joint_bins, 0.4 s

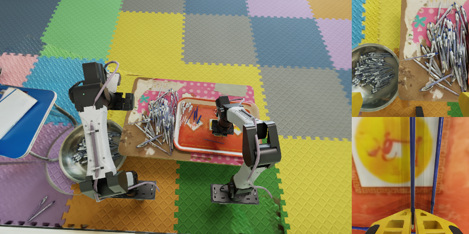R joints 11 100 58 -47 0 15, 284 -174 24, 0 1 -100, -7 -100 -1, 2. L joints 13 76 98 -84 7 12, 273 274 317, 48 -1 -88, -1 -100 1, 94. Camera -132 35 984, 46 1 -89, 4 -100 1

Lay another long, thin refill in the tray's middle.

128 128 128 128 128 128 0 128 128 128 128 128 128 255
